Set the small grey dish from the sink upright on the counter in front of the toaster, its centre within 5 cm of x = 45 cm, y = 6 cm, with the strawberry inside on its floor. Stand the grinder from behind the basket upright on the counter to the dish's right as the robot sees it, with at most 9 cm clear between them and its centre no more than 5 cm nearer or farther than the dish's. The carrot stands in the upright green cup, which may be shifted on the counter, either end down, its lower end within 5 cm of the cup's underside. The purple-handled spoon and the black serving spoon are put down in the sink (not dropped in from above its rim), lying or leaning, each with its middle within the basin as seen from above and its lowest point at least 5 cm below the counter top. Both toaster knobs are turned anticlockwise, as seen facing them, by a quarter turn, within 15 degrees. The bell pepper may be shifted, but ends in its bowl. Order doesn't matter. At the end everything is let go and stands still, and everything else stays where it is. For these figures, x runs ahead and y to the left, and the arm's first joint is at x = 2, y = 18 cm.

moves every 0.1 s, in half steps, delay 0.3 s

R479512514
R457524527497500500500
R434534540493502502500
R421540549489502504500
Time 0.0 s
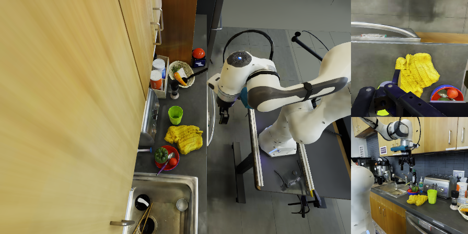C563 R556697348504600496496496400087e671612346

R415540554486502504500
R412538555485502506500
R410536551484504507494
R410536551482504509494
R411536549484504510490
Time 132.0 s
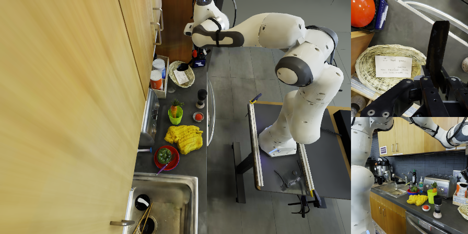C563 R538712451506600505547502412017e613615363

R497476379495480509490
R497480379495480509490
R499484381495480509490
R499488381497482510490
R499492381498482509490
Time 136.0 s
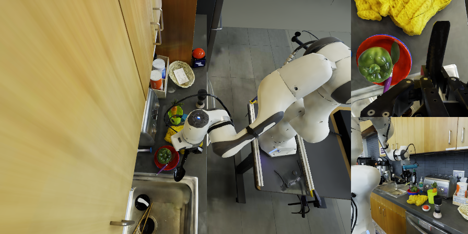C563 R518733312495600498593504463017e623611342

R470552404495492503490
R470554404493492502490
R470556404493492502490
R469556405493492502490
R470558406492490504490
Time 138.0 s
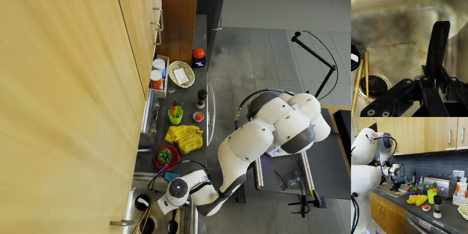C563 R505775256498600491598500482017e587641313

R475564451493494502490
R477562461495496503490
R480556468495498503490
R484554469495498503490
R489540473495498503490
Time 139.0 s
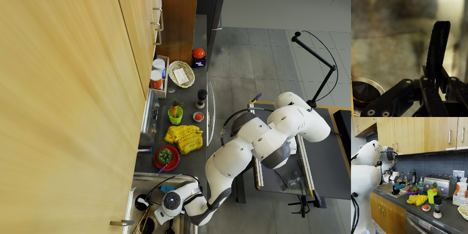C563 R501797246499599489599499483017e579660306

R494522482495498503490
R495522483495498503490
R495522483493498505490
R495516483493498505490
R495510483493498505490
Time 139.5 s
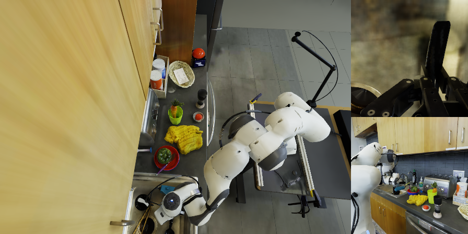C563 R501802246500599489599498483017e578664305

R497504485495498503490
R499504486495498503490
R499504486495498503490
R499504486495498503490
R499502489
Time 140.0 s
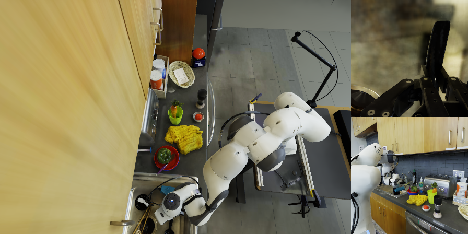C563 R501803246499599488599499483017e577665305

R498502493
hold
hold
hold
hold
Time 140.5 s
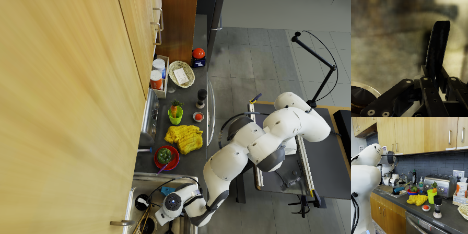C563 R501804244497599487599500483017e577666305

hold
hold
hold
hold
hold
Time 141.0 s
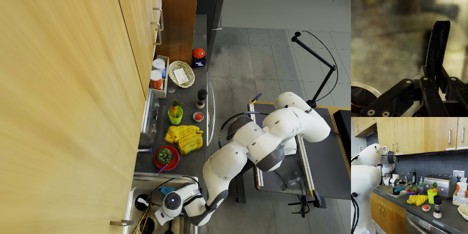C563 R500804244498599486599500484017e577666305

hold
R500498500500500500522
R500498500500500500522
R500498500500500500522
R502498501500500500513
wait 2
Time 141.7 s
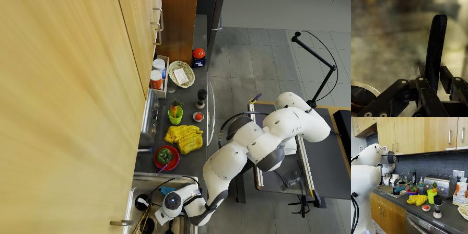C563 R500804244498599486599500484036e577666305

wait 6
R503472505
R502442510
R506418518
R512400530501502498500
R519398546501508496500
R526402563502512494500
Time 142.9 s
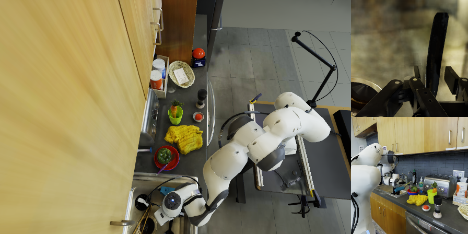C563 R499800244496599485599501484039e578663306

R529408572501514493500
R528412580501516493500
R527416581499518494500
R525416580501518496500
R521418579501520496500
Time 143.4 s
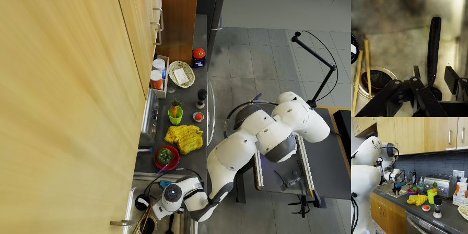C563 R498785250495598483598502478039e581651311

R518418579500520497500
R514422581500522497500
R510424583500524497500
R506426585500524497500
R504428583497524497500
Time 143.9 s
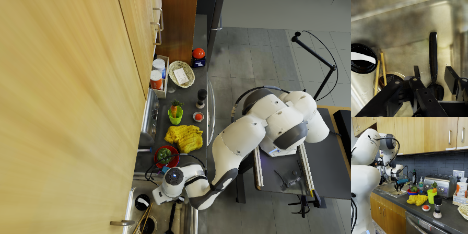C563 R498770263493598482595501468039e586638319

R502430584497526497496
R499432584497526497500
R494434583497526497500
R493438582497526497500
R491444575497524497500
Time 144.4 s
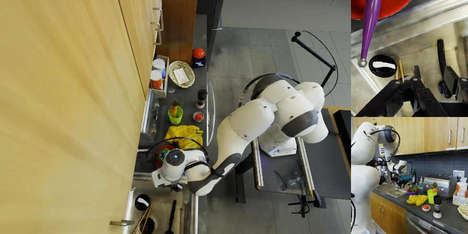C563 R494759277488597480590501456035e591630326

R493454566497522497500
R494462555497520497500
R503474538498516496500
R500482531498514496500
R501486527498512496500
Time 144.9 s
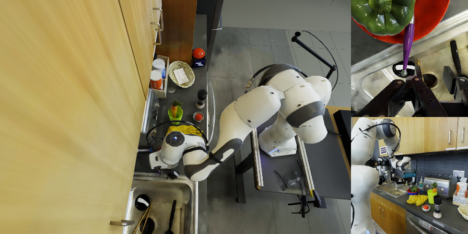C563 R489750290484596479583502445035e595625331

R500488526498510496500
R498488524498510496500
R497488523500510497500
R495488522500508497500
R494488521500508497500
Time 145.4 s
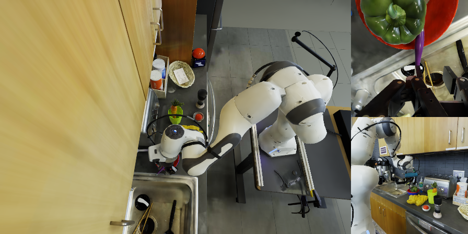C563 R488749295482596478581501441035e596624333

R493488518500508497500
R494488513500506497500
R497488507500506497500
R497488503
R497488503
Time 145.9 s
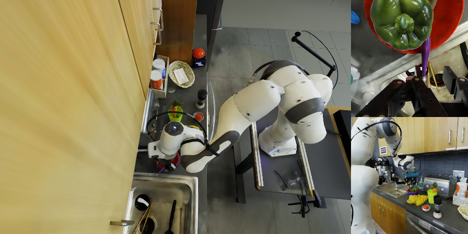C563 R487748298482596478579501439035e596624334

R499490502
R500490503
R502494501
R503496500
hold
hold
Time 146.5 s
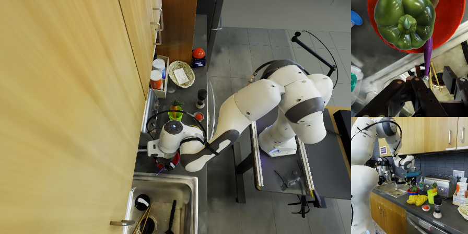C563 R486747299482596478578500437035e596624334

hold
hold
hold
hold
hold
